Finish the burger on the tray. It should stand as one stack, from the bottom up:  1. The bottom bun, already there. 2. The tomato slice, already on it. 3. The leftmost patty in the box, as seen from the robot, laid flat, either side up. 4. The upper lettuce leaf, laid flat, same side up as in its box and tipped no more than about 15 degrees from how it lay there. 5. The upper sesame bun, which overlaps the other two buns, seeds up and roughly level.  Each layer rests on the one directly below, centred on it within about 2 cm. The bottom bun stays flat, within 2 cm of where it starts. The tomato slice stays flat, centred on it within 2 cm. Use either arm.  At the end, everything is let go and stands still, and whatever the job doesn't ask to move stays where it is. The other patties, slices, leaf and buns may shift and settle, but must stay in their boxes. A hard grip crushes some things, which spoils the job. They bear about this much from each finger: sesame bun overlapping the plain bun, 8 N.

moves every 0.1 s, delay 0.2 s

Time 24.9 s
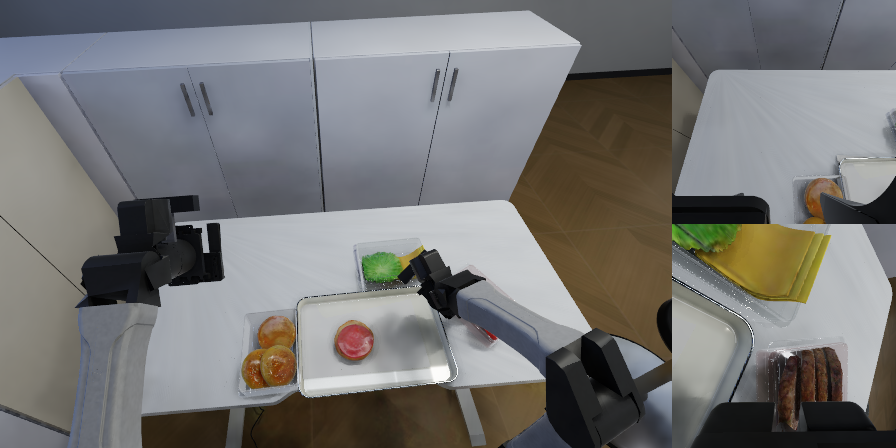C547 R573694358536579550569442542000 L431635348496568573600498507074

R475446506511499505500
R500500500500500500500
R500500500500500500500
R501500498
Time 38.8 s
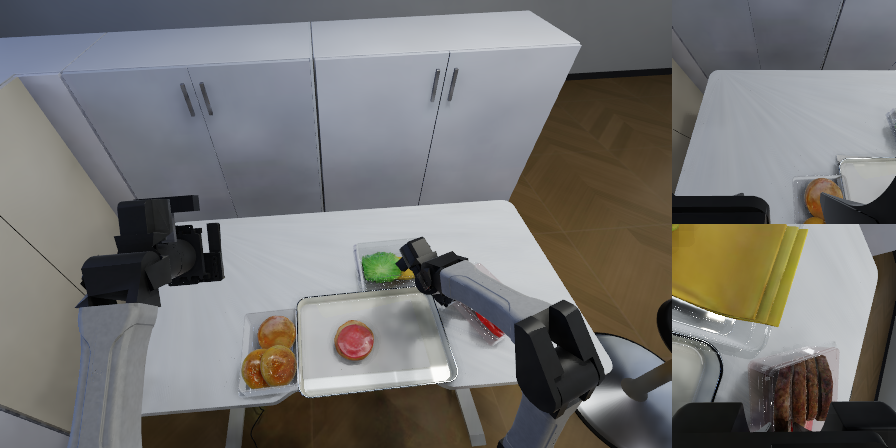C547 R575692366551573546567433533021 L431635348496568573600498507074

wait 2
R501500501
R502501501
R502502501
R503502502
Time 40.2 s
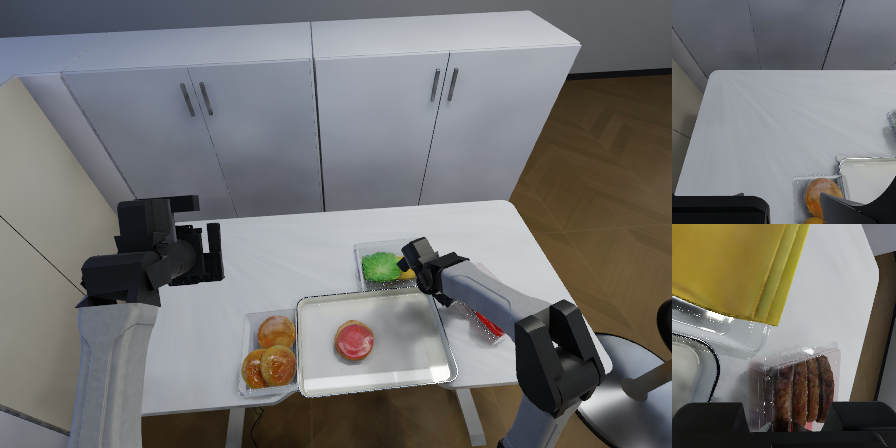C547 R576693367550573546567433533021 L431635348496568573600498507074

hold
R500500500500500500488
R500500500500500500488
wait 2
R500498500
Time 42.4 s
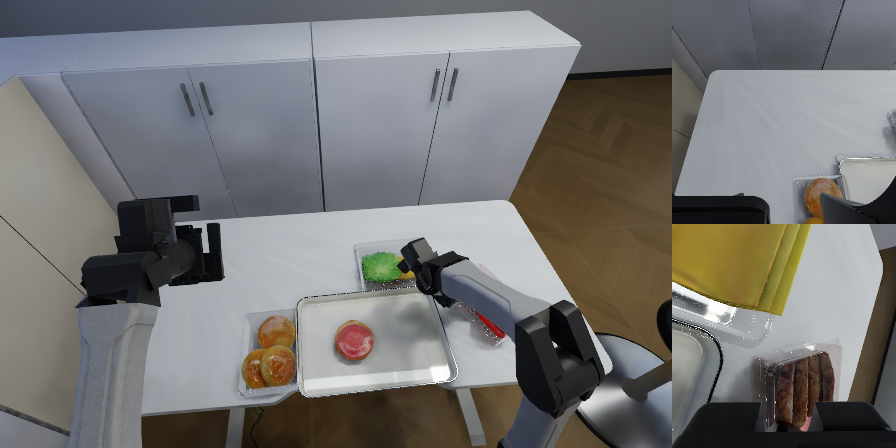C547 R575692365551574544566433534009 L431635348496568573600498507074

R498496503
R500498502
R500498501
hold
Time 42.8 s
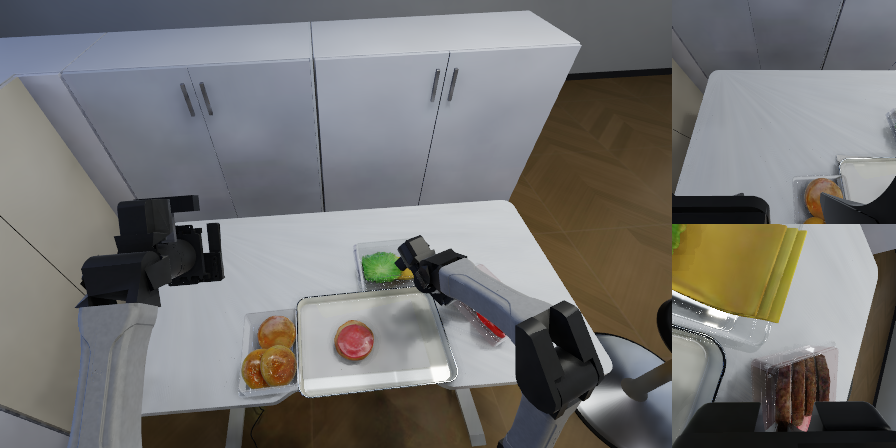C547 R574690365551573545567433533009 L431635348496568573600498507074

hold
hold
hold
hold
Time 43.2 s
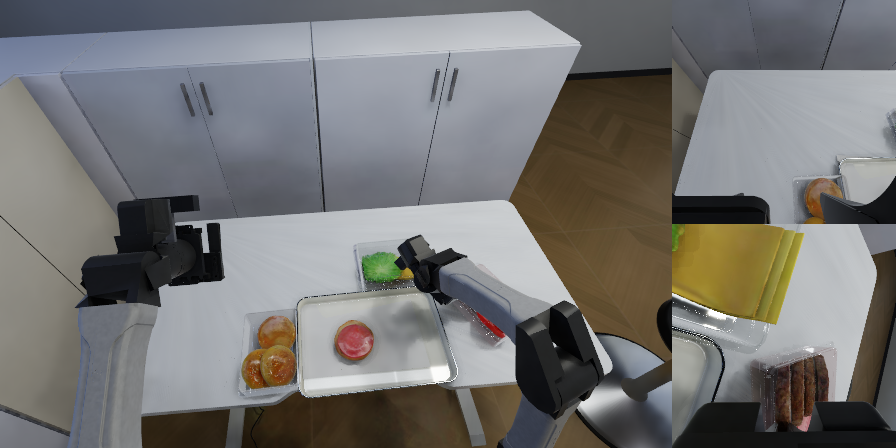C547 R574690365551573545567433533009 L431635348496568573600498507074

R499500499500499501500
R497500499
R496500498499499502500
R495500498499500503500
R494500498498500503500
R493501498498500504500
R493503498498500505500
R492505497498499505500
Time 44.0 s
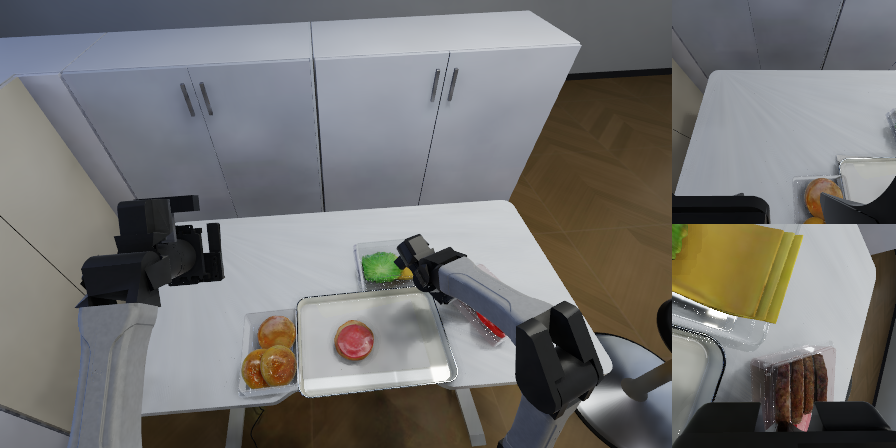C547 R573689365551574545567434533009 L431635348496568573600498507074

R493505497498499504500
R494505497498499504500
R495505498498499504500
R495505498498499503500
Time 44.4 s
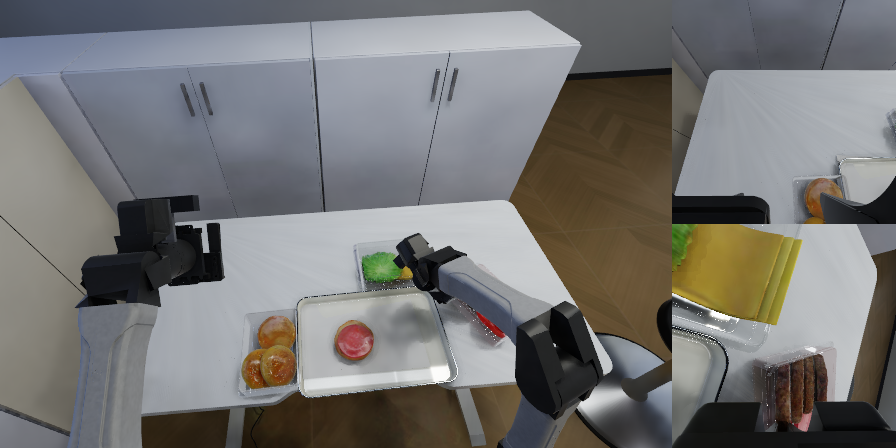C547 R573689365550574545568434533009 L431635348496568573600498507074

R495504498498499503500
R495504498498499503500
R496504498498499503500
R496504498498500503500
R497503498
R498503499
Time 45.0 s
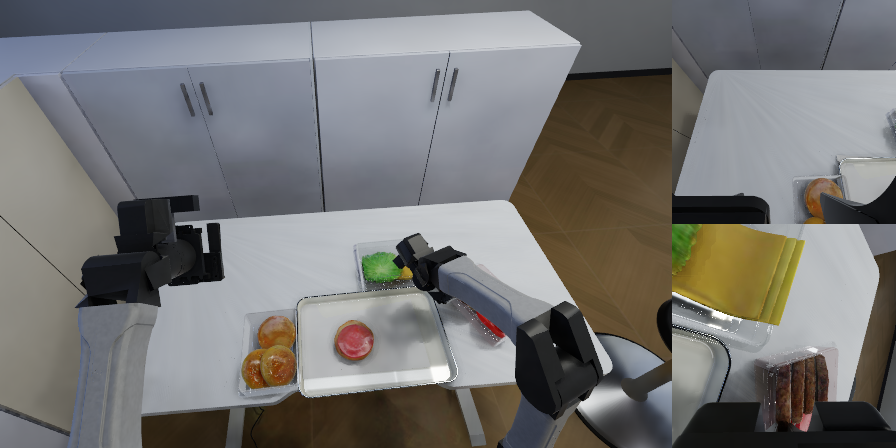C547 R572689365549575544569435533009 L431635348496568573600498507074

R499503499
R499502499
R499502499
R500502500
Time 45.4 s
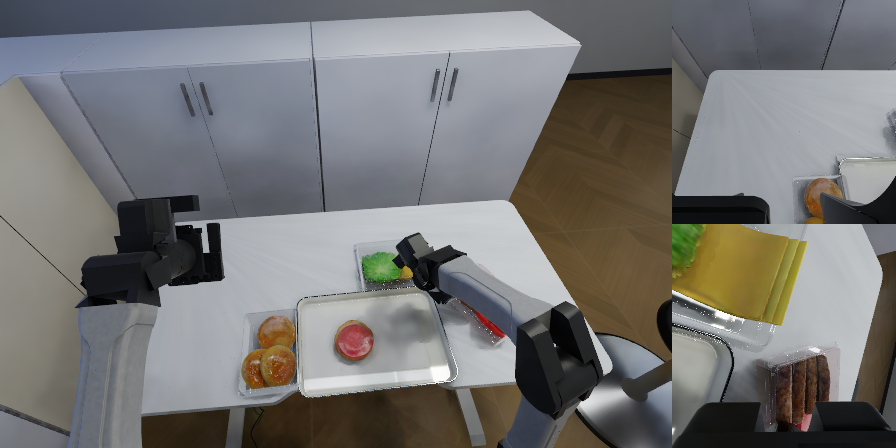C547 R572689365548576544569436534009 L431635348496568573600498507074

R500502500
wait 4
R499502499
R498502499
R497502499
R496502498
R495501498
R495501498
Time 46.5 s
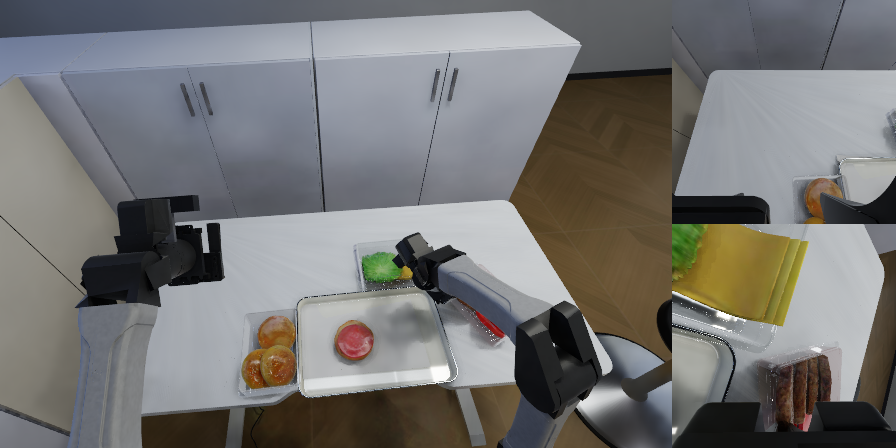C547 R571689364548576544570437533009 L431635348496568573600498507074

R495502498
R495502498
R496501498
R497501499
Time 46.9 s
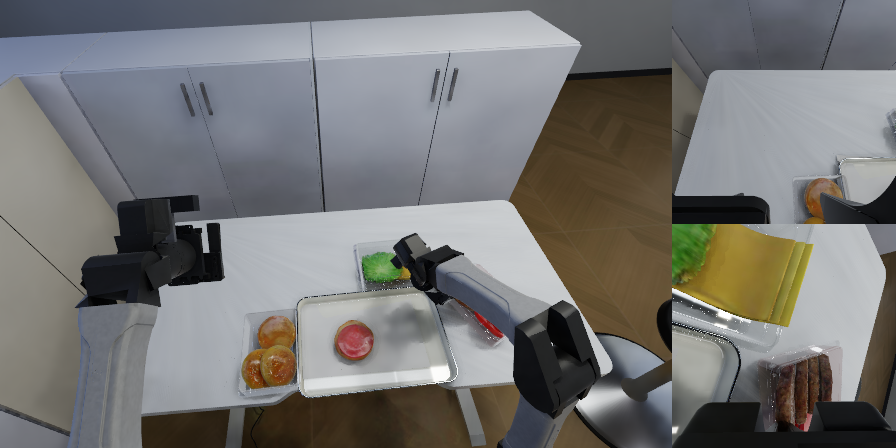C547 R570690364547576544570437534009 L431635348496568573600498507074

hold
hold
hold
R500501499500499499515
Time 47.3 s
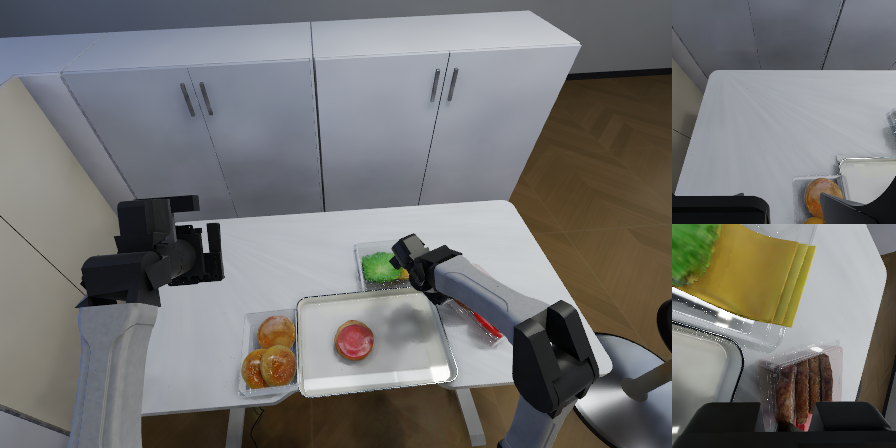C547 R569690364547577543570437534009 L431635348496568573600498507074

R500501500500499499515
R501501500500500499506
R504499500
R504499500
R504499501
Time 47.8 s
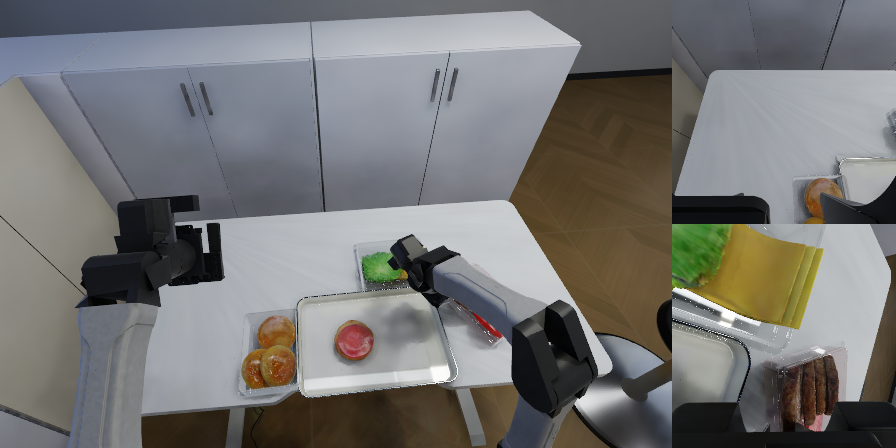C547 R568690364546578543571438535023 L431635348496568573600498507074

R504499500
R503499500
R503499500
R503499500
R503499500
R502500500
hold
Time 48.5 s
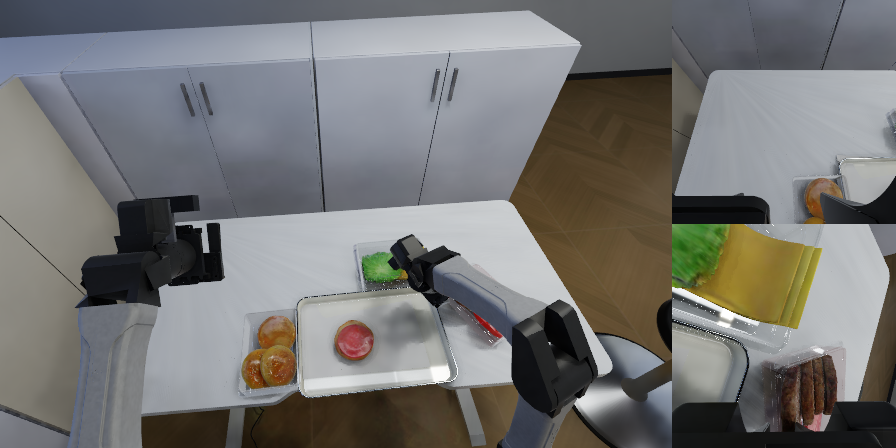C547 R569690364547577543570438534023 L431635348496568573600498507074

hold
R502500500
R503499501
R503500501
R503500502
R505501502
R506501503
R505501501
R504501500
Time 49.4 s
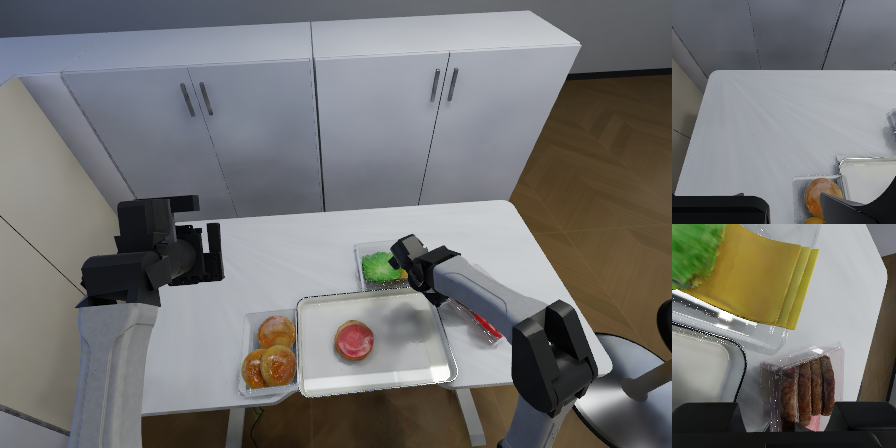C547 R569690364547577544570437534023 L431635348496568573600498507074

R503501500
R502501500
R502501500
hold
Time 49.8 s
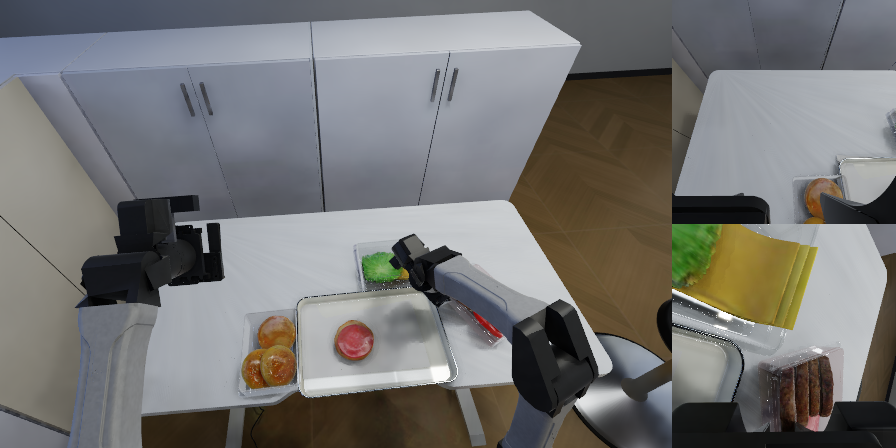C547 R570690364547576544570437534023 L431635348496568573600498507074

hold
hold
hold
hold
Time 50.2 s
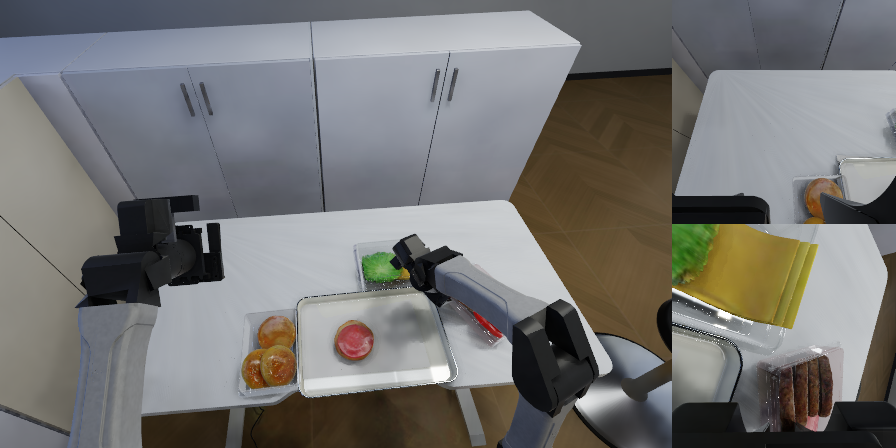C547 R570690364548576543570437535023 L431635348496568573600498507074

hold
R501499501
R502499501
R502499502
R502499502
R502500502
R502501501
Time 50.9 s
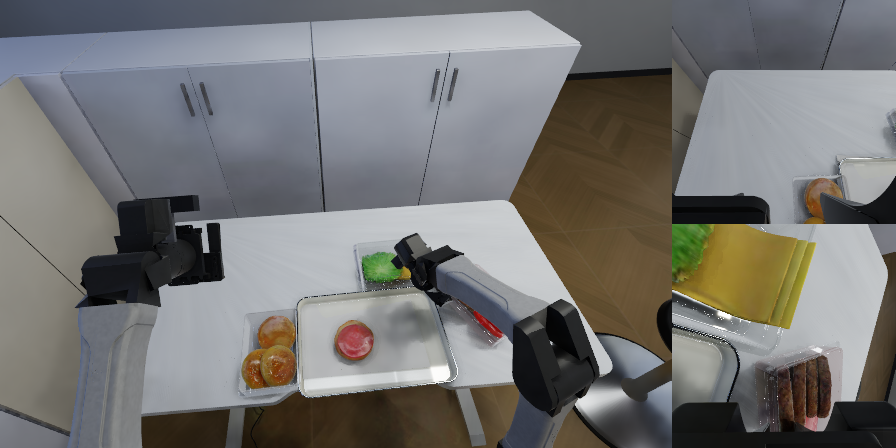C547 R571690365547577543570437534023 L431635348496568573600498507074

R502502501500499500495
R502502501500499500495
hold
hold
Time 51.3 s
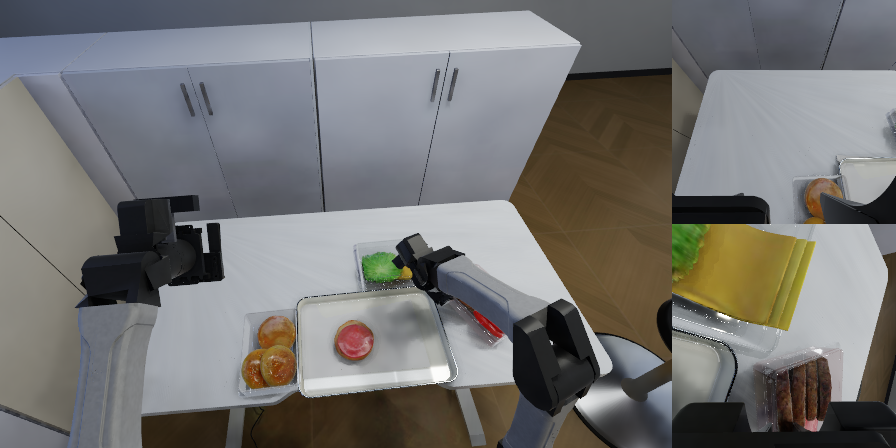C547 R572691366547576544570437534017 L431635348496568573600498507074

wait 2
R500500500
R501500500
R501501500
R502501501
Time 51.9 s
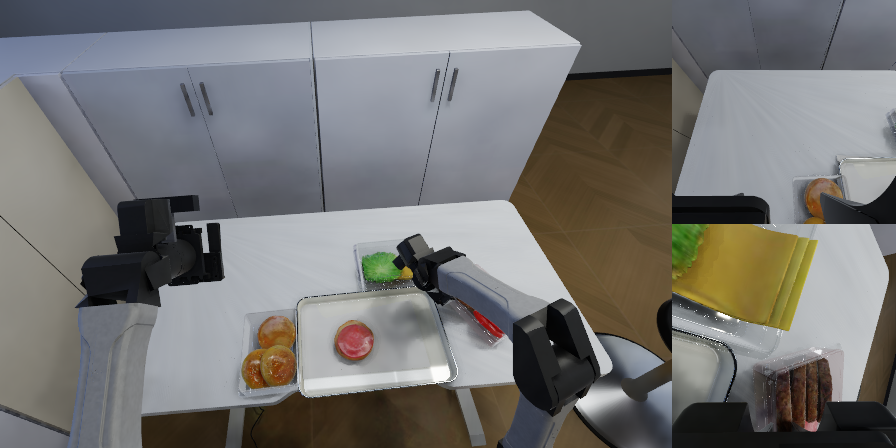C547 R572692366547577544569437535017 L431635348496568573600498507074

R501501501
R502501501
hold
hold
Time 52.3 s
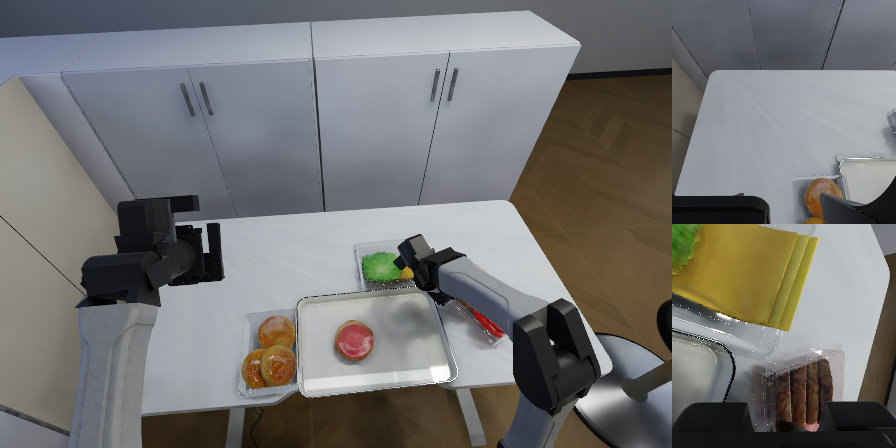C547 R573692366547577544570437535017 L431635348496568573600498507074

hold
hold
R500500500
R501501500
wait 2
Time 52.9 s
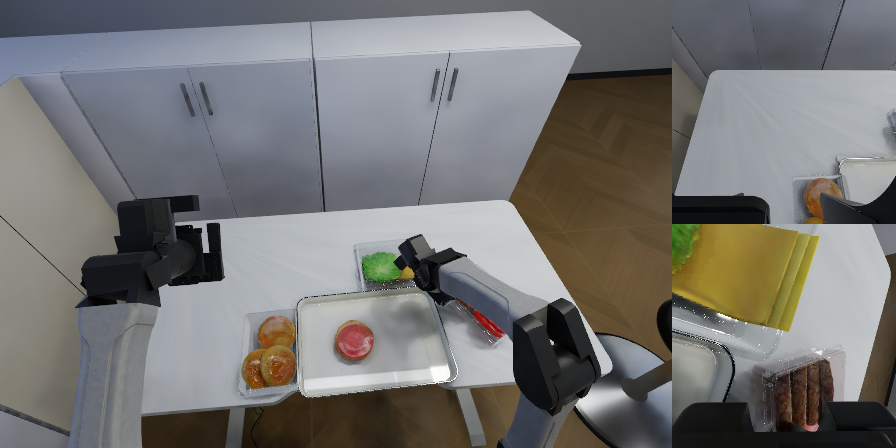C547 R573693366547577544570437535017 L431635348496568573600498507074

hold
hold
R500500500501500500483
R500500500501500500483
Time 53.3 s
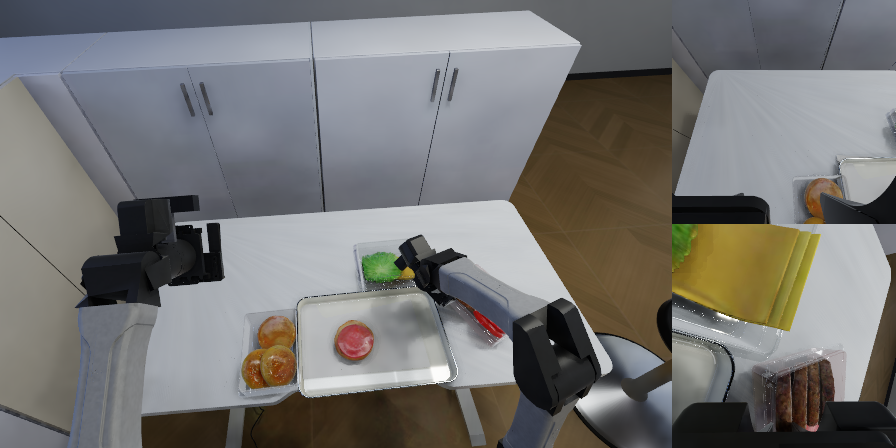C547 R573693366547577544570437535017 L431635348496568573600498507074

R499500500500500500492
R499499500500500500493
R499499500500500500493
hold
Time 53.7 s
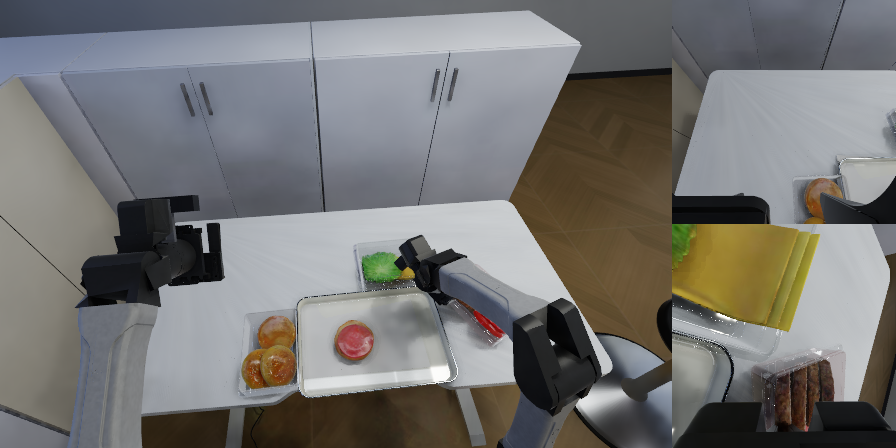C547 R573693366547576544569437535008 L431635348496568573600498507074

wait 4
R498499499
R497499499
R496499498
R495498498
R493498497
R491498498
R489498499
R489497500
R490497501
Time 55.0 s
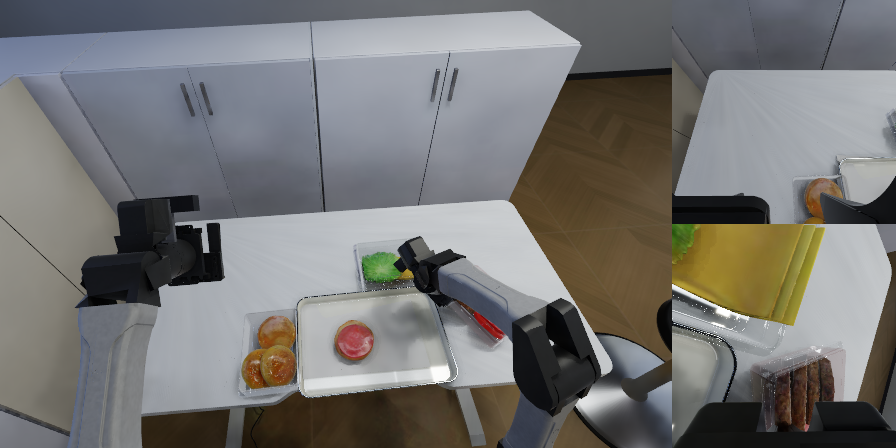C547 R573693364548576543569437536008 L431635348496568573600498507074

R491498502
R492498503
R492498503
R493498503
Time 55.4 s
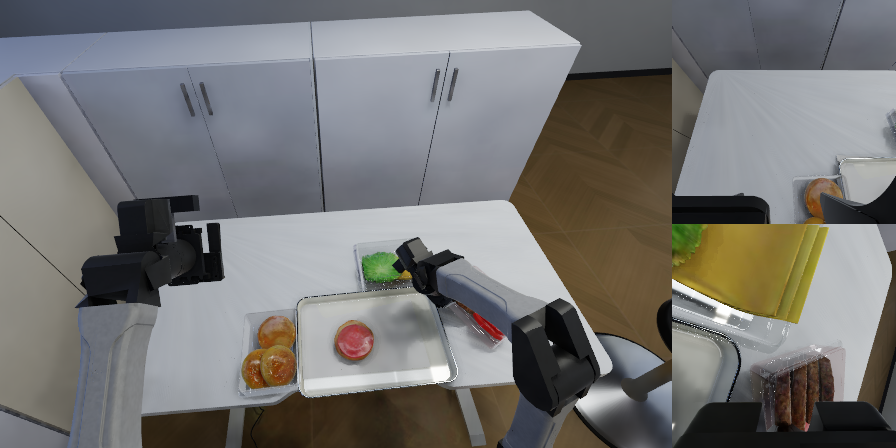C547 R572693364548576543569437535007 L431635348496568573600498507074

R495499503
R498500502
hold
hold
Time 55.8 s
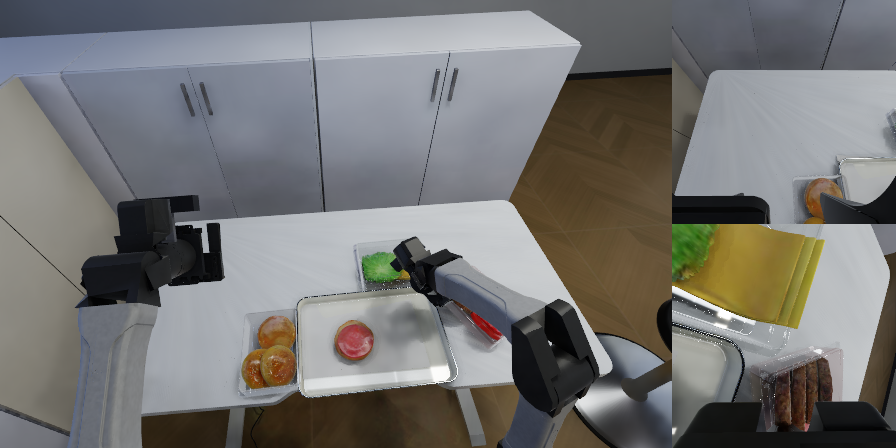C547 R570692364547576544570437534007 L431635348496568573600498507074

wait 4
R499500500
R498498500500501500493
R496494499
R494491498502501501493
R491486497503501501493
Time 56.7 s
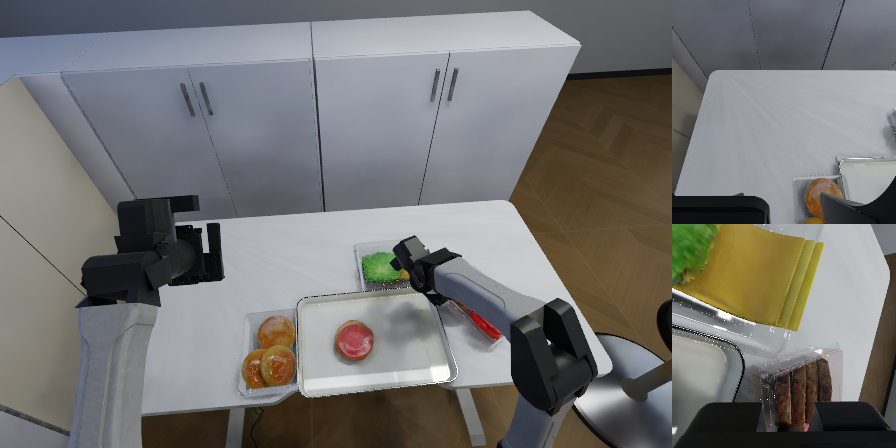C547 R570692365548577543570437535007 L431635348496568573600498507074

R490482496503501501493
R487475495503502502493
R486471495504502502493
R481467493506502506493
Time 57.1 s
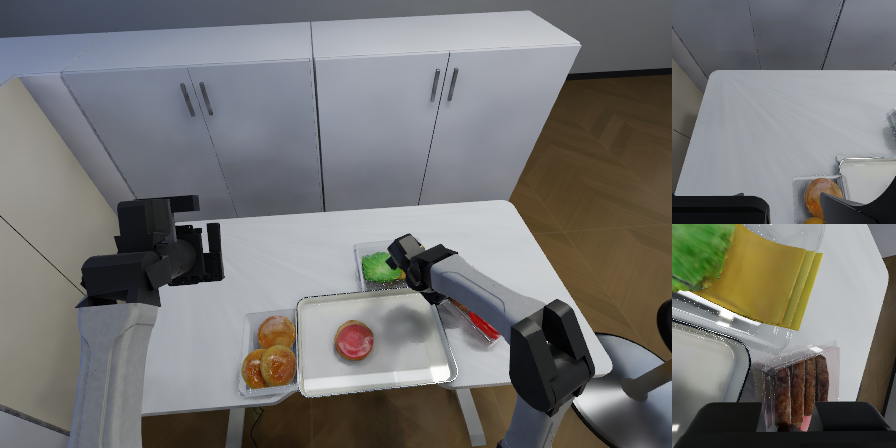C547 R566687363547577543570438536007 L431635348496568573600498507074

R478466490506502509493
R477469487509505519493
R476470486513508528493
R477474484515512538493
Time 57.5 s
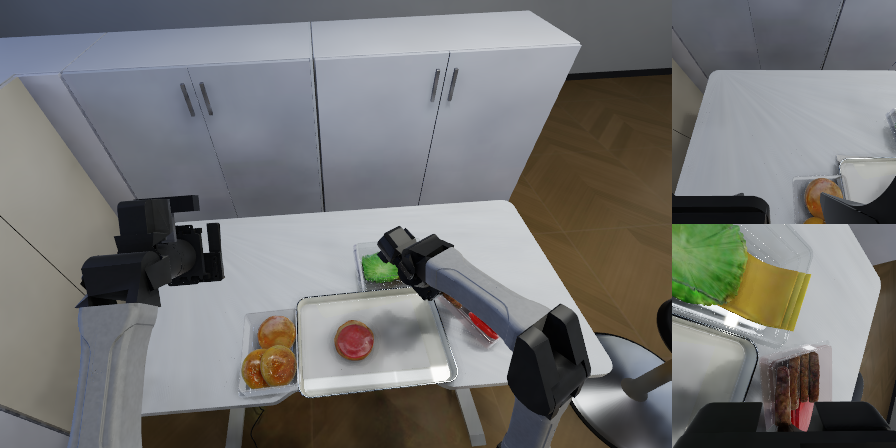C547 R558679361542579546574442533007 L431635348496568573600498507074

R476480483516514545493
R475492478511514548493
R474502476506513549493
R473507474501511551493
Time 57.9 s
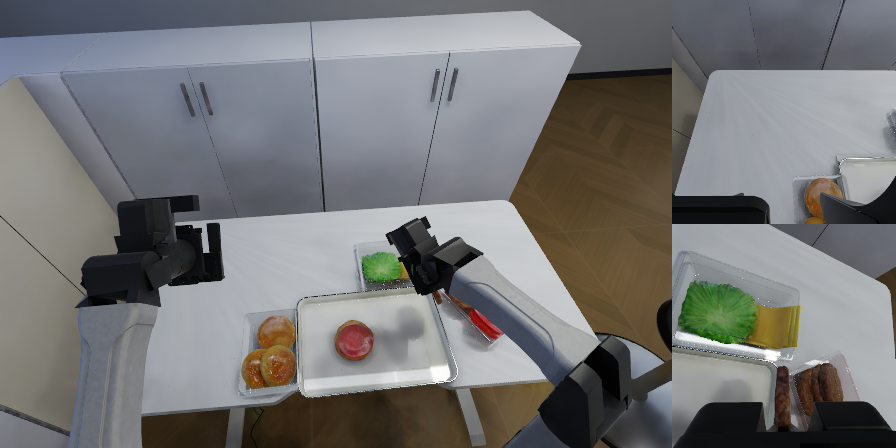C547 R548670359512578561596474515007 L431635348496568573600498507074

R472508471498510552493
R470509465494507553493
R469510461490504554493
R470514455485501553493
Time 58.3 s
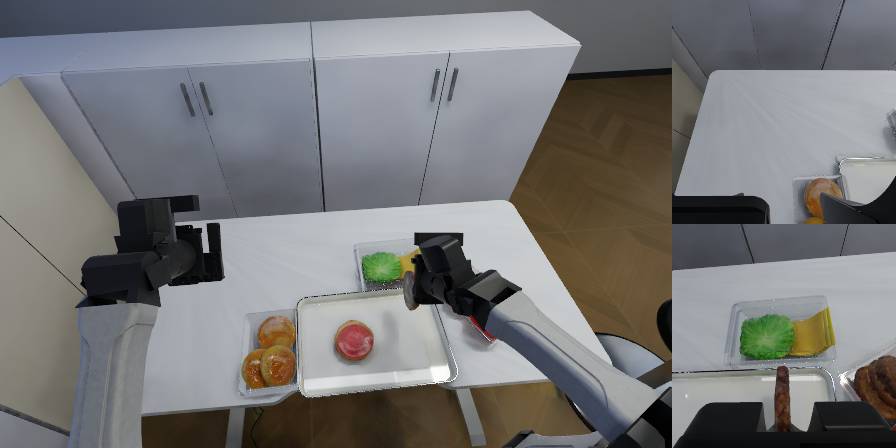C547 R537671354477569569596527506007 L431635348496568573600498507074

R472517451481498553493
R475521449476495550493
R479524449471492546493
R483529459468491538493
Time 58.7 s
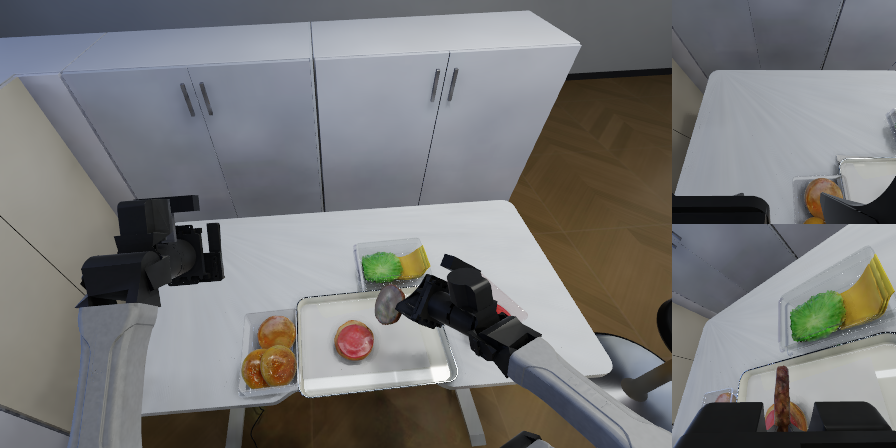C547 R526674344442549565567574504007 L431635348496568573600498507074

R485532467468491531493
R488527479474492522493
R492523486479494514493
R498513491487497508493
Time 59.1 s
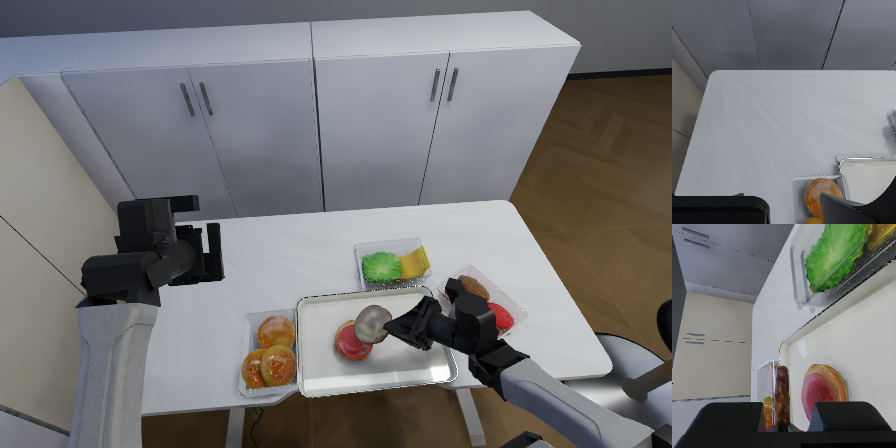C547 R519680336420535548535593491007 L431635348496568573600498507074

R503508493492499504493
R506508494494501501493
R507509496496502500493
R507509497497502500493
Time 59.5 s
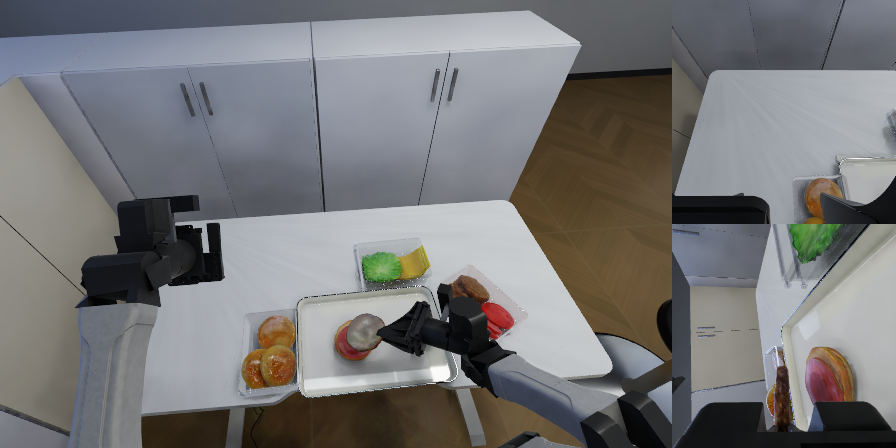C547 R516681335415533542529594484007 L431635348496568573600498507074

R507510497497502500493
R506507498
R504503499
hold
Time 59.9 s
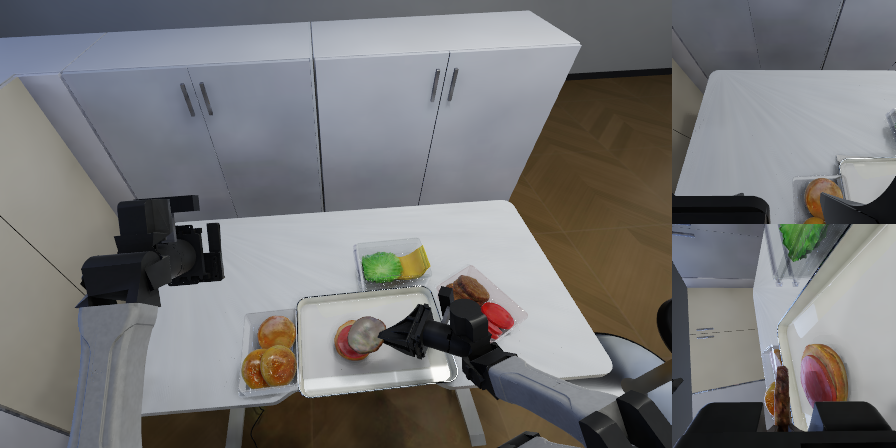C547 R518683334416534542529594481007 L431635348496568573600498507074

hold
hold
R500498500
R500498500
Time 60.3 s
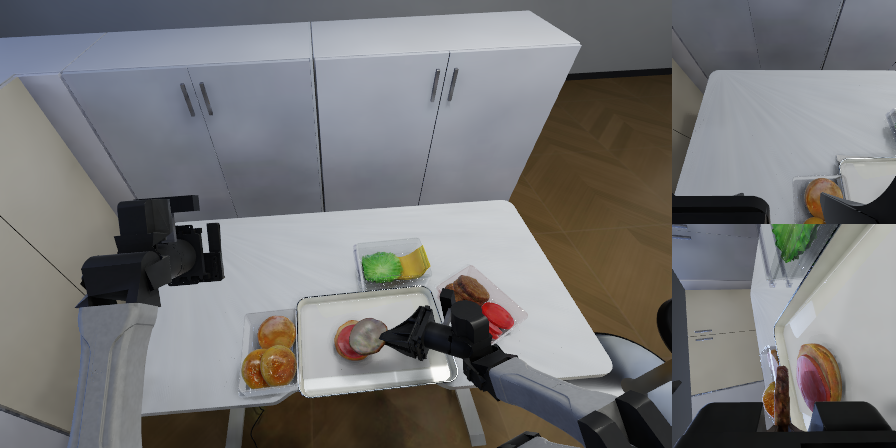C547 R518684334416535542529594480007 L431635348496568573600498507074

hold
hold
hold
hold
hold
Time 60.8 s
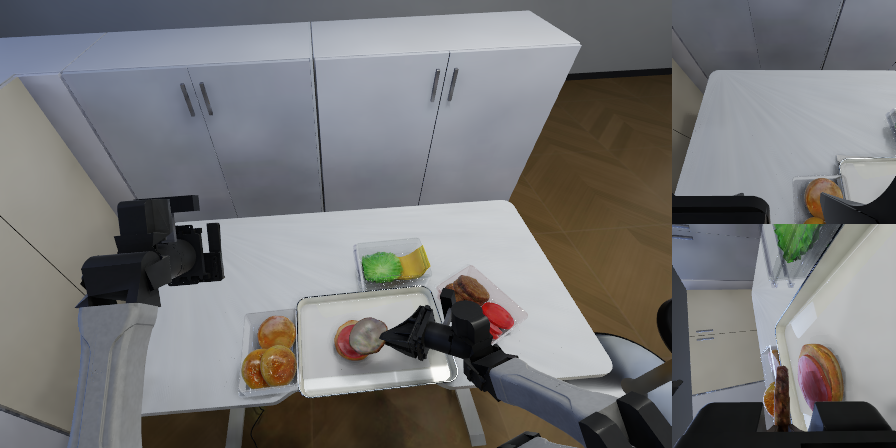C547 R518684334416534542528594481007 L431635348496568573600498507074

R497504503499501499493
R495508505498502499493
R489517508497502499493
R484527511496502497493
R484527511496502494493
R486518513499503492493
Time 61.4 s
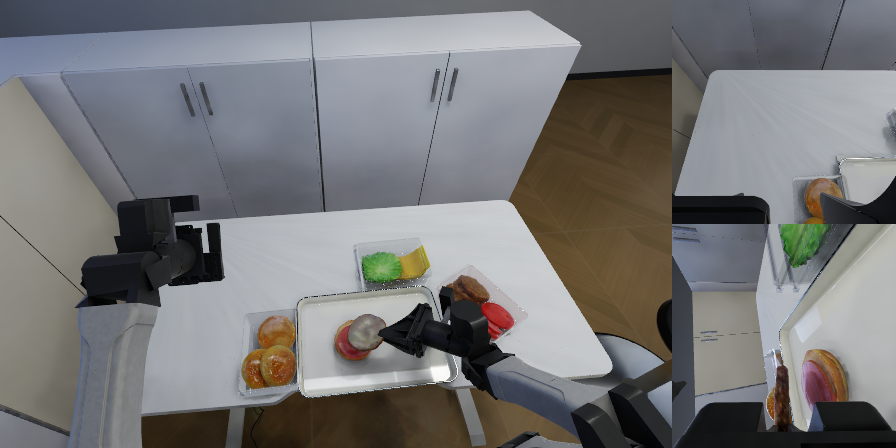C547 R516686336416533543527594482007 L431635348496568573600498507074

R486501518501503487493
R484490523500503481493
R486490519498501476514
R490495514496501473509
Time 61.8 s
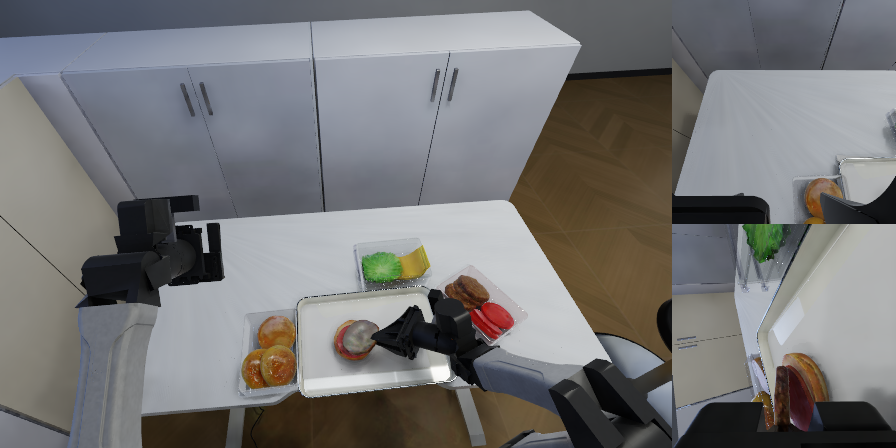C547 R513690338421548539538588471007 L431635348496568573600498507074

R498501506495500475526
R502503502495498478514
R510500497497497485517
R515494493500497492506
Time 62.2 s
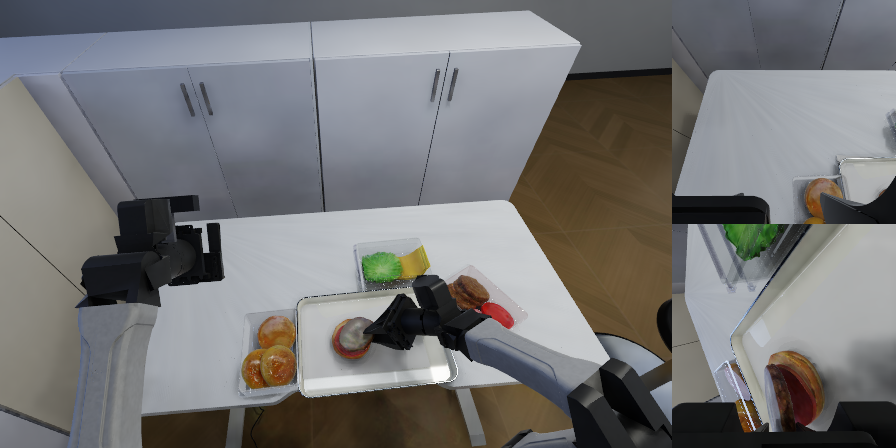C547 R513690337437572529560569459036 L431635348496568573600498507074

R519477493504498499500
R522460494508499504500
R519460496507500505500
R513470495504499504500
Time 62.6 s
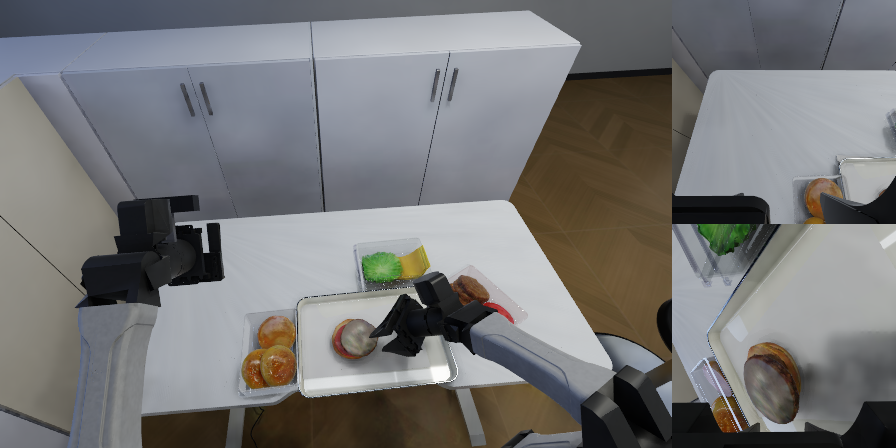C547 R519686334440575528563566458042 L431635348496568573600498507074

R505485496502498502500
R501490500502498501500
R499492501
R499494501
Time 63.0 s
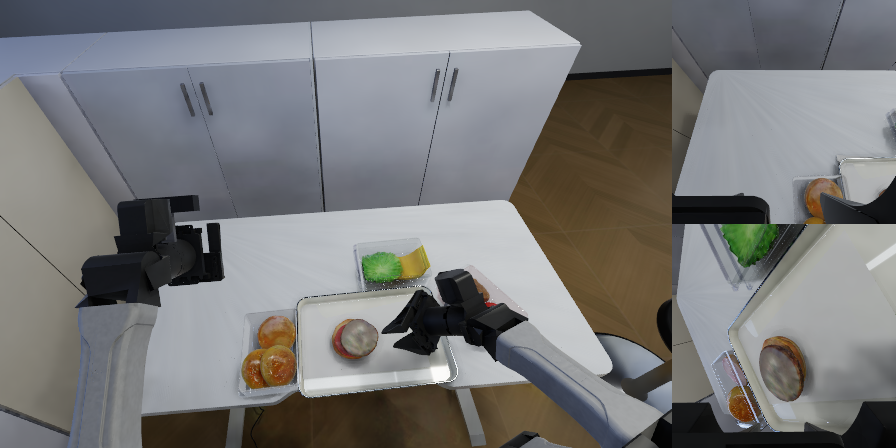C547 R523680332438572530560569460042 L431635348496568573600498507074

R499494501
R499494501
R499493502
R498493502
R499495502
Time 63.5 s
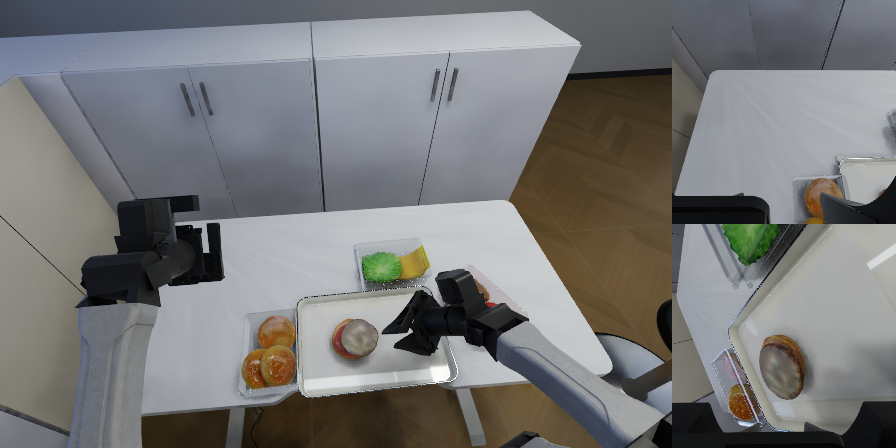C547 R523680332438573530561569460042 L431635348496568573600498507074

hold
hold
hold
R501502503502498497493 L508506501498509503500
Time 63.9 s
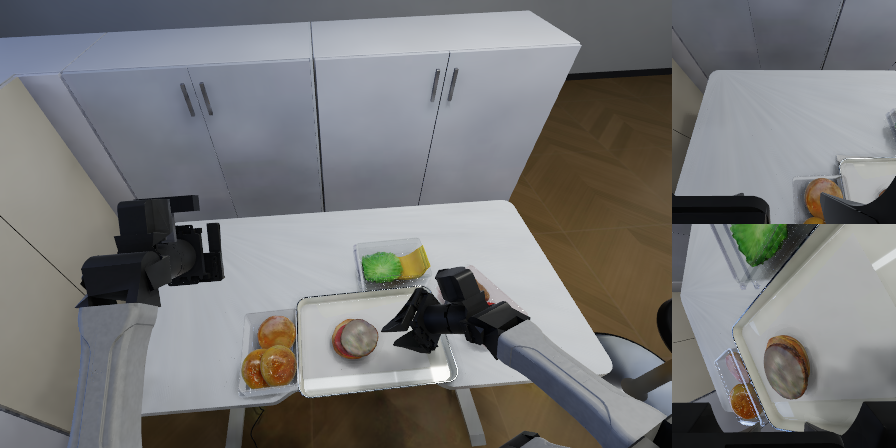C547 R523678332438572531561569462042 L431635348496568573600498507074

R503504505503496494493 L515511502497518505500
R506509511504493489500 L530526504494531508500
R508516515503491485500 L546538507492542510500
R511523518501489481500 L557547508491551511500
R512525518500488479500 L560550510492555511500
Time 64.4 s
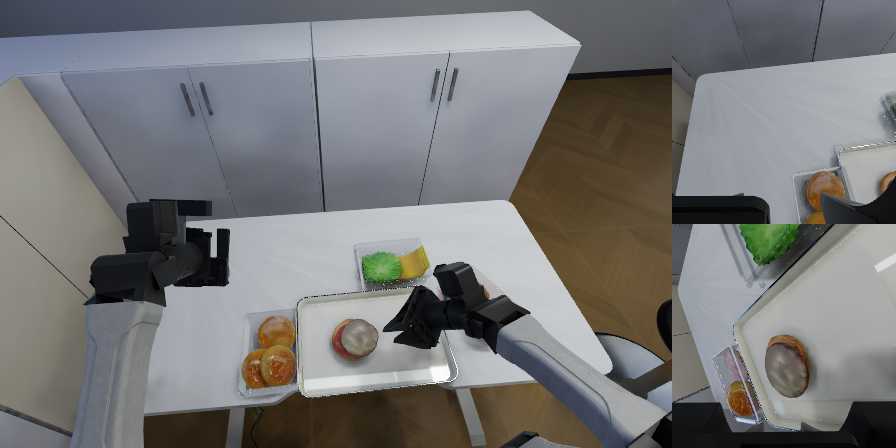C547 R523678333441576528568565467035 L437641348507572569599504485074

R512526518500486479500 L561556510493557509460
R512527517500485479500 L562560507494558508460
R510529515498484480500 L562562501496558506471
R508530513496483480500 L562562496498558503493
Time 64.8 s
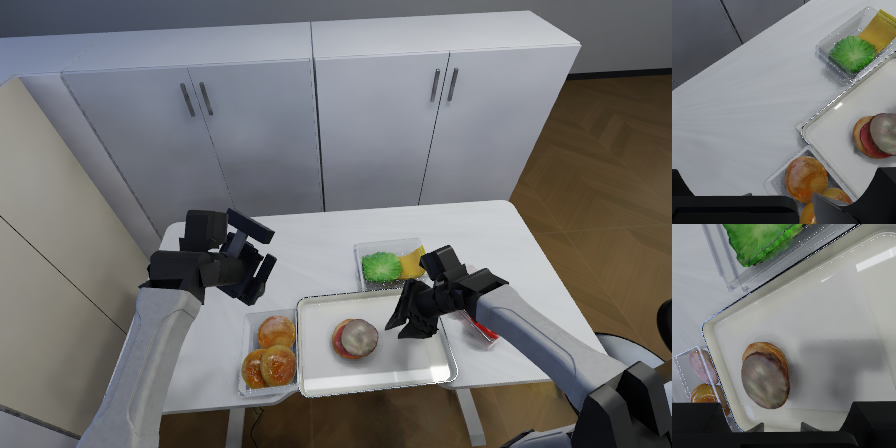C547 R526683337453587516583549475035 L456658350534579551576509435037

R506530508494486483500 L558565491497554501507
R504530504494488486500 L554568487495550499500
R502528499495492490500 L547568487493540498500
R500526497496494493500 L542565488491531498500
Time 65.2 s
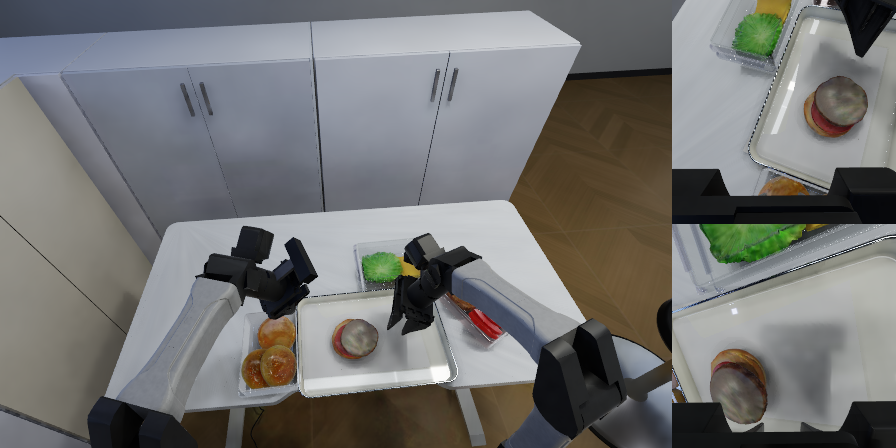C547 R529690340466594503593534484035 L474678346552583522531506405030

R499524496498497494500 L532552491492520498500
R498524497498498495500 L526542493494513499500
R498523497499498496500 L517527496498507499500
R500524496497499496500 L513519497499505499500
